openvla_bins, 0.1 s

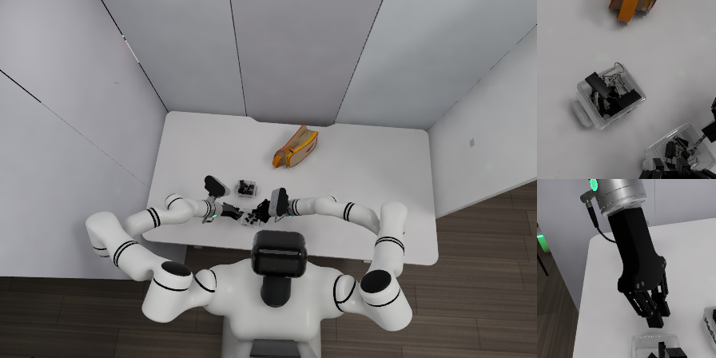R -53 128 1216, -74 15 66, 17 -90 39, 1. L -117 128 1227, 48 14 87, 71 51 -48, 18. Camera 1276, 0 -32 -95

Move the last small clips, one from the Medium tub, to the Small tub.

129 130 131 128 127 128 0 128 128 128 128 128 128 0
